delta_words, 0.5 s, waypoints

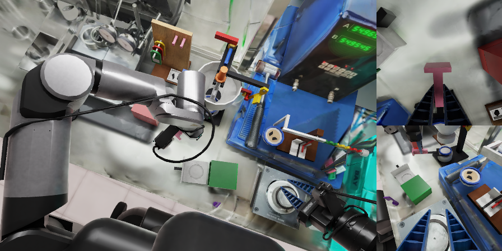R 324 709 16, -49 67 56, 75 -1 67, 26. L 39 818 211, -1 100 0, -71 -1 70, 14. Camera 882, 6 96 26, 100 -6 0

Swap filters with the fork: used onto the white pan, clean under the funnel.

R right 0 open 1 L left 49 down 6 near 47 tipaway 0 close 14
